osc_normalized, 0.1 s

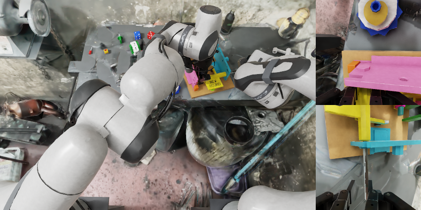R 605 -388 71, 50 10 -86, 83 22 51, 26. L 569 -188 51, -18 -7 -98, 95 27 -19, 21. Camera 72 -2 922, 39 0 -92, 2 -100 1

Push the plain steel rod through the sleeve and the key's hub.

[0.008, -0.021, -0.002, 0.000, 0.000, 0.000, 0.40, -0.002, 0.001, 0.000, 0.000, 0.000, 0.000, 1.00]
